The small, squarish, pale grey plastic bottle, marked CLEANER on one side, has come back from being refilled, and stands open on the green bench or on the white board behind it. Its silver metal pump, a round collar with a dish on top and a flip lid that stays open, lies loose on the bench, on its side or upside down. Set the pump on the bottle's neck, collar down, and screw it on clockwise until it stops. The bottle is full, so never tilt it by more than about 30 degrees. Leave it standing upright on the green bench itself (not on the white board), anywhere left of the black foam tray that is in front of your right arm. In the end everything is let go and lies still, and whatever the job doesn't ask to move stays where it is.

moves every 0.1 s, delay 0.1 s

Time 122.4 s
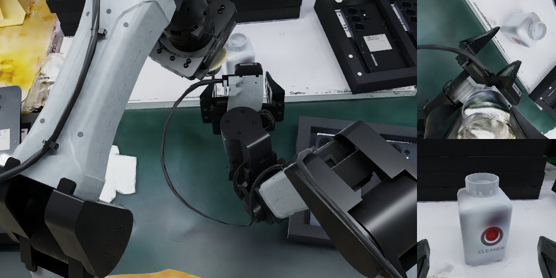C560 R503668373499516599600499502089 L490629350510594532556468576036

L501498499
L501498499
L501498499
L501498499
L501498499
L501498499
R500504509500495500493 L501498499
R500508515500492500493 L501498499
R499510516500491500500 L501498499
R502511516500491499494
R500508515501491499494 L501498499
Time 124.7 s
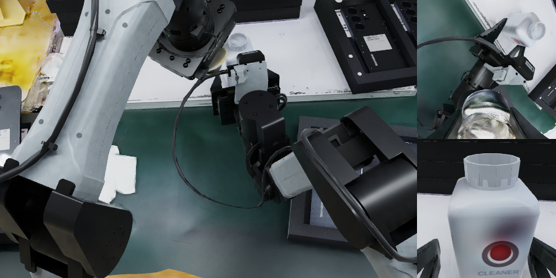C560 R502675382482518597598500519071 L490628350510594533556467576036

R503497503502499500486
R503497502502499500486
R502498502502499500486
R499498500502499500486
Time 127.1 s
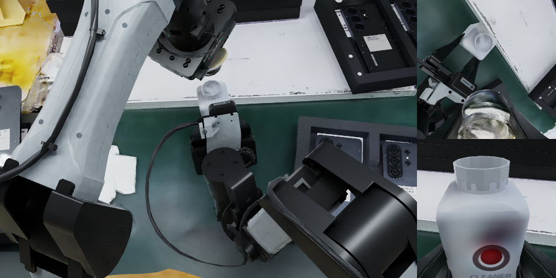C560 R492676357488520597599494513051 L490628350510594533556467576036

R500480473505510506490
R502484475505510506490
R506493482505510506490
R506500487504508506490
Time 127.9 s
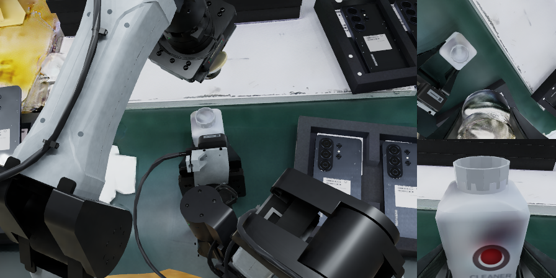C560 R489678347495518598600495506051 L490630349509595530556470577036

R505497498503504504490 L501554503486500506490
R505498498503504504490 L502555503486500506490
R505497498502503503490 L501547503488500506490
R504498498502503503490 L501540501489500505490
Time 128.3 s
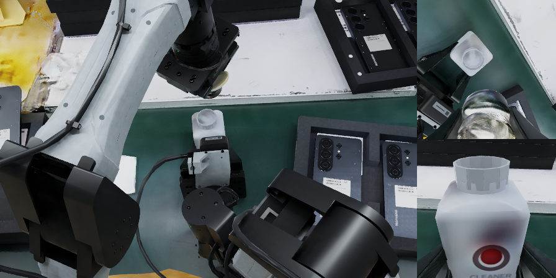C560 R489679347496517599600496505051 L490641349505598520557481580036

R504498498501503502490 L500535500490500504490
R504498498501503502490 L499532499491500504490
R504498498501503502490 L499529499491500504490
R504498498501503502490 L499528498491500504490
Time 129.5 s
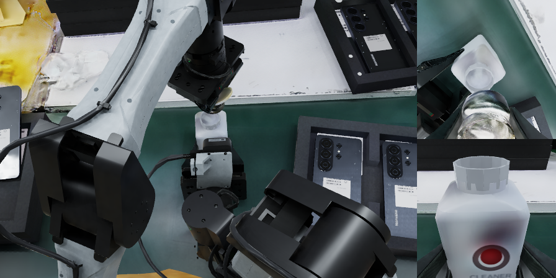C560 R490678346499515599600499502051 L490652350501600510558492581036

L498516497495500503490
L498515497495500502490
L498511497496500502490
L498507497497500502490
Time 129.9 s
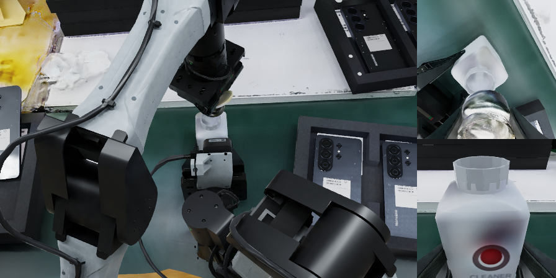C560 R490679346499515599600499502051 L490654350500600507558494581036

L499503498
L499501499
hold
hold
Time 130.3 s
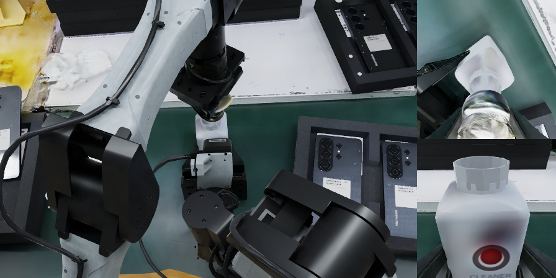C560 R490679346499515599600499502051 L490656349498600504558497582036

L499498501
L500498502
L500498502
L500498502
hold
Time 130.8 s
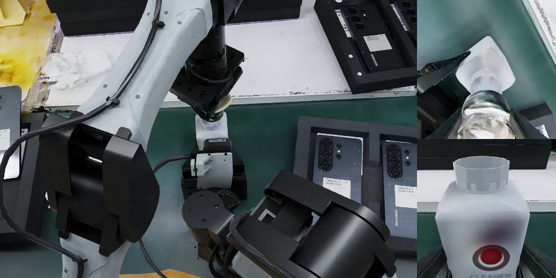C560 R490679346499515599600499502051 L490656349498600504558498582036

hold
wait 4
L499506501
L498512501499500500490
L498514501
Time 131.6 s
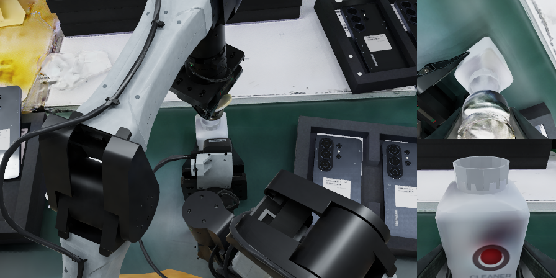C560 R490679346499515599600499502051 L490656349498600505558497582036

L498512502499500500490
L498510503
L498511503
L498514501
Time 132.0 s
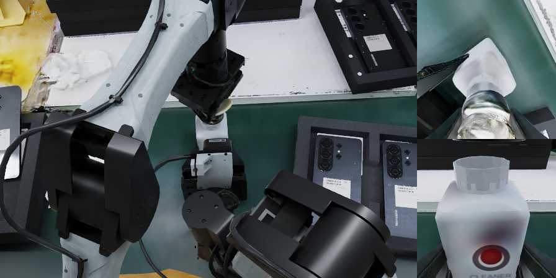C560 R490679346499515599600499502051 L490659349497600504558498582036

L498512502
L498508502
R499498501 L499507500
R499498501 L500507500
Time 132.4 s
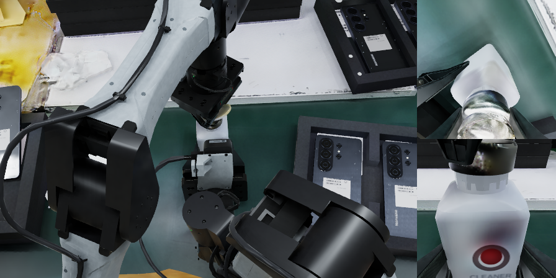C560 R490679346499515599600498502051 L489663350496600503558500582036

R499498500 L500505500
R499498501
R499498501
R499498500
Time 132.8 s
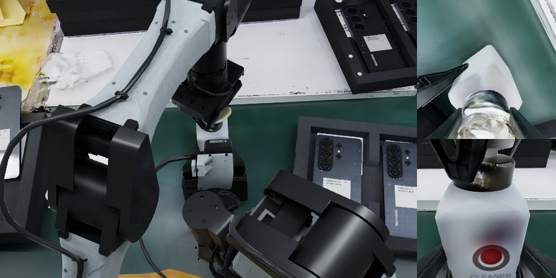C560 R490679346499515599600499502051 L489665350496600503558500582036

R499498500
hold
hold
hold
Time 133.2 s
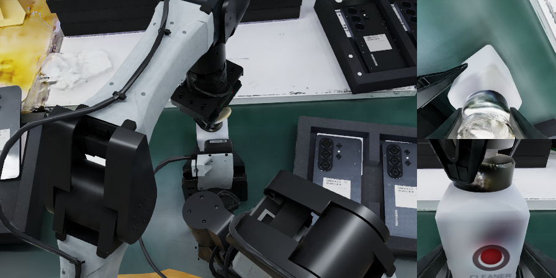C560 R490679346499515599600499502051 L489665350497600504558499582036

hold
hold
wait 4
L501500500500508500490
L501502500500516500490
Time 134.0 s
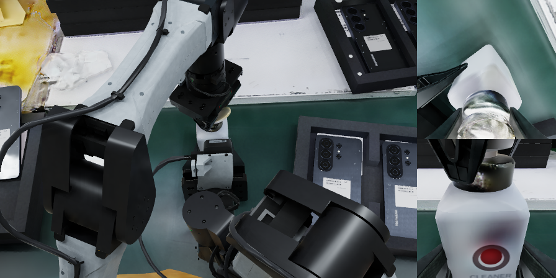C560 R490679346499515599600498502051 L489665350498600503558498581036

L501502500500523500490
L501501500500526500490
L501502500500528500490
L502502500500528500490
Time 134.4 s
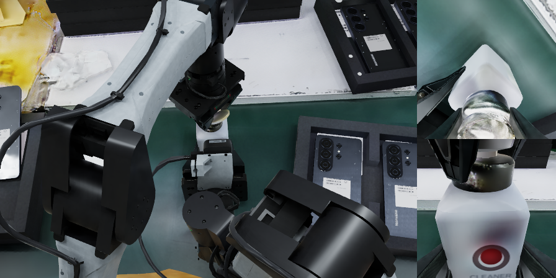C560 R490679346499515599600498502051 L489665350499600504573498568036

L502502500499529500490
L502502500499529501490
L502502501500529500490
L502502501500529501490
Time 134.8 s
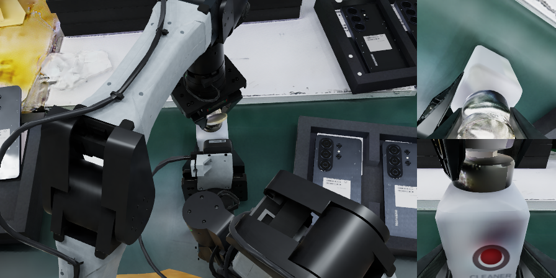C560 R490679346499515599600498502051 L488665350500600504589498546036

L502502501499529501490
L502502501499529501490
L502501501500530501490
L503502501500531501490
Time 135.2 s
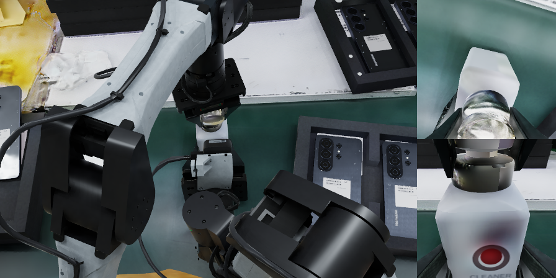C560 R490679346498515599600498502051 L488665351502600504597497522036

L503502501500531501490
L502502501500532501490
L502502501500532501490
L502502501500533501490
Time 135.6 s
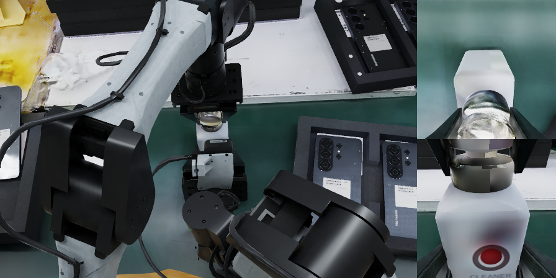C560 R490679346499515599600500501051 L488665351504600503600496496036

L502502501500533502490
L502502500500533502490
L502502500500532502490
L502501500500531502490
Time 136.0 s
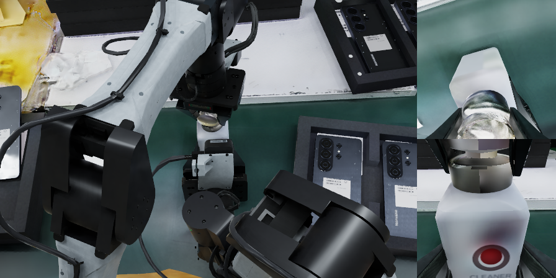C560 R490679346499515599600499501051 L489665352505600502595495470036

L501501500500530502490
L501501500500528502490
L500502500500522502490
R498499500 L500502500500517503490
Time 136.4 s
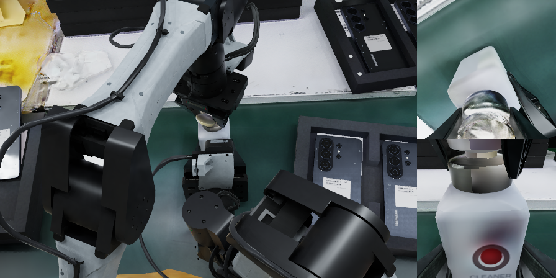C560 R491679346501515599600498500051 L490665352507600501588494452036

R496499500 L499502500500516504490
R496499501 L499502500500516504490
R496499500 L498502501500516504490
R496499500 L498501501500515504490
R496500500 L497502501500515504490
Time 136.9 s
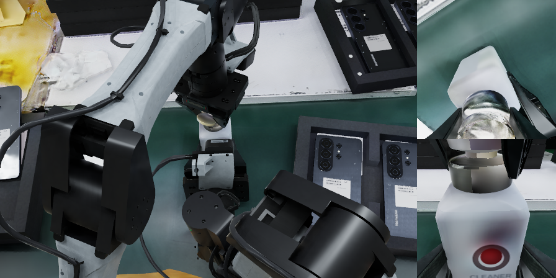C560 R491679346502515599600497499051 L490665352508600501587494451036

R496501500 L496503501500514504490
R497502500 L497504501500514504490
R497502500 L497504501500513503490
R497502500 L497504500500512503490
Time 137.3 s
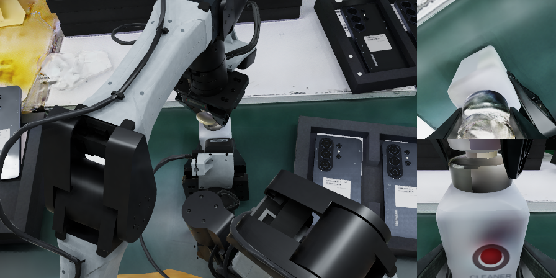C560 R491678346502515599600497499051 L490664353507600500586494449036

R497502500 L497503500501511503490
R497501500 L497503501501510503490
R497503500 L497503500501505503490
R497504500 L497503500500499502490
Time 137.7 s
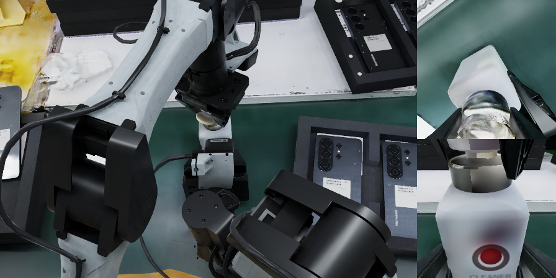C560 R491679346502515599600497499051 L490664353507600500584494447037

R497503500500498501522 L497503500500498502514
R498503500500498500522 L497503500500498502512
R504504500500502499515 L502502499500493499509
R515507500499508497500 L508499497499485494500
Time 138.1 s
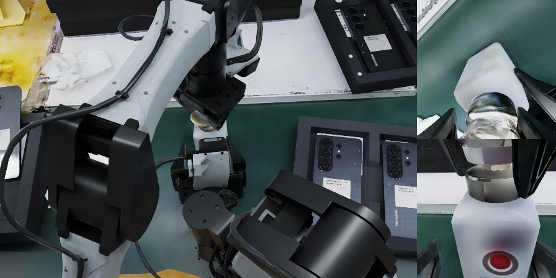C560 R487677346491514599600502509072 L487666354498600501576502435048

R518509501498510496500 L512497497499481491500
R518509501498511496500 L514496497499479489500
R518505494498510496505 L514486497499479489500
R517501487498510496505 L513475498500480490500
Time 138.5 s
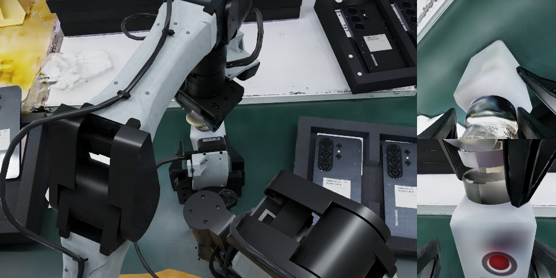C560 R486677346490514599599502510073 L486666353496600501574503433048

R516497482499509497507 L511463498502481490500
R515492481499508498505 L510461498503482491500
R515491486500508499500 L507470494501482492500
R516492490500509499505 L507473494502483491500
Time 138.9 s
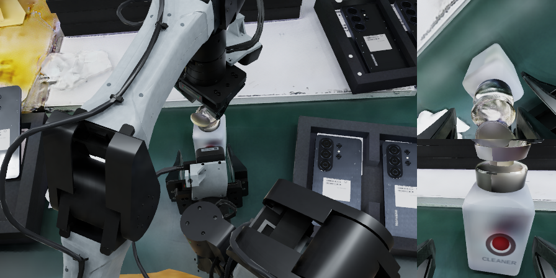C560 R486677341490515598600499510080 L488658355500600505575503434048

R516496492500509499505 L507474494503483491500
R516498492499509498500 L508473495504483490500
R516498493499508498500 L508469496505483490500
R516497494500508499500 L507468496505483489500
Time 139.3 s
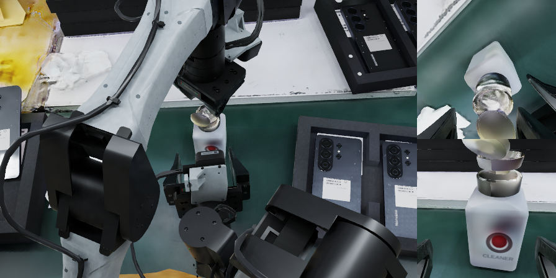C560 R487675339491515598600499509085 L487655354500600505575503434048

R516498494500508499500 L507469497505483489500
R515498494500508499500 L508469497506483489500
R515497494500508499500 L509469497506483489500
R515496495500508500500 L509470497506483489500
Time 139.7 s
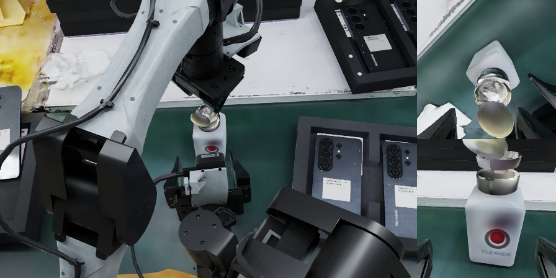C560 R487675338491515598600499509085 L487652354501600508575504434048

R515497497500508500500 L508474497504483489500
R515499497500508499500 L508478497503483490500
R515501498500508499500 L508480497503483490500
R515501498500508499500 L508480497503483490500
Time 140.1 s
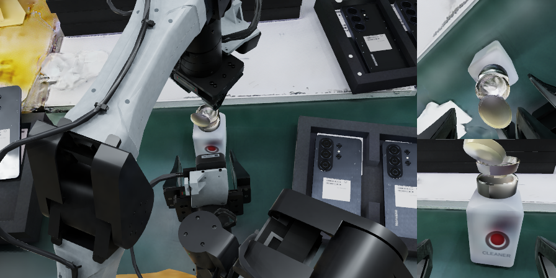C560 R487674337492515599600499508085 L487650354502600509575504434048

R513500498500507499500 L508480498503483490500
R509499499500505499500 L507482498503484491500
R505499499500503500500 L506487499502486493500
R503499500 L504494500500488495500
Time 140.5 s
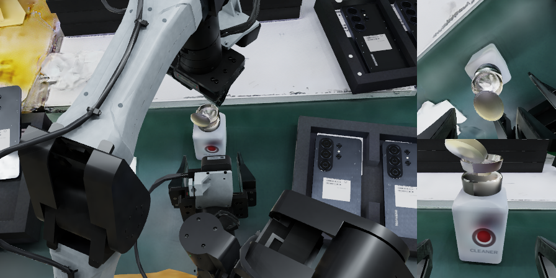C560 R490674337497515599600499503085 L488646353507599512579502438048

L502499501500490497500
L501502501499492499500
L500504500499494500500
L499504501499496500500
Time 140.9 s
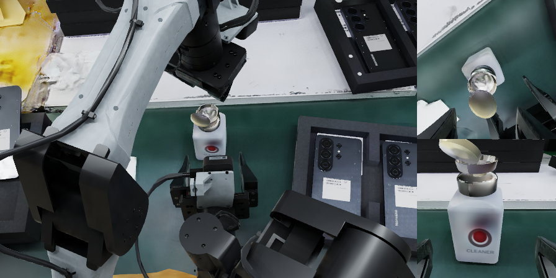C560 R491674337499515599600499502085 L489644353510599513583500444048

L499504501
L500504500
L500504500
L500504500
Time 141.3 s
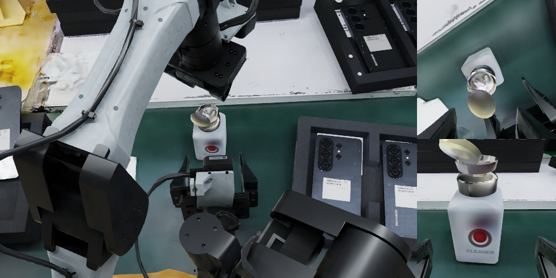C560 R491673337499515599600499502085 L489644353510599514584499446048

L499504500
L499503500
L500502500
hold
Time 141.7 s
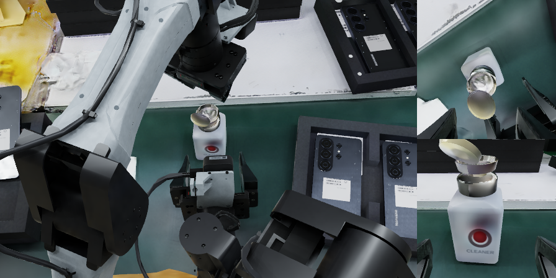C560 R491673337498515599600499502085 L489645353509599513584499446048

hold
hold
hold
hold
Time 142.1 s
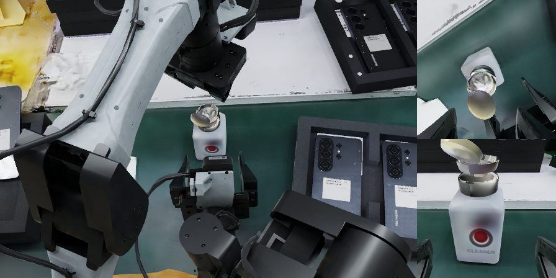C560 R490674337498515599600499502085 L489645353509599513584499446048

hold
hold
hold
hold
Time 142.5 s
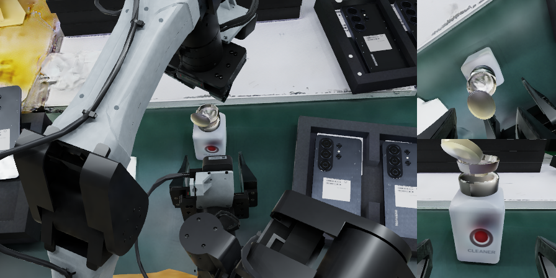C560 R490674337498515599600499502085 L489645353509599513584499446048

hold
hold
hold
hold
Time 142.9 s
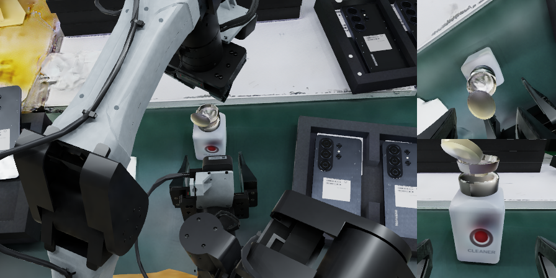C560 R490674337498515599600499502085 L489645353509599513584499446048

done
